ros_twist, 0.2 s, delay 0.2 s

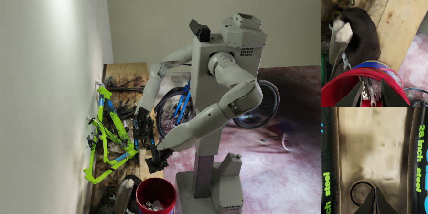R 480 123 23, -4 33 -94, 100 2 -4, 3. L 460 571 246, 25 -27 -93, -92 -37 -14, 24. Camera 534 1576 1332, -9 -82 -56, -99 11 0

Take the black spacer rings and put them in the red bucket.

right_twist: {linear: {x: 0.027, y: 0.003, z: 0.134}, angular: {x: 0.14, y: 0.02, z: 0.01}}
right_gripper: {position: 0.000}
left_twist: {linear: {x: 0.002, y: -0.120, z: 0.009}, angular: {x: 0.14, y: -0.48, z: -0.19}}
left_gripper: {position: 0.025}
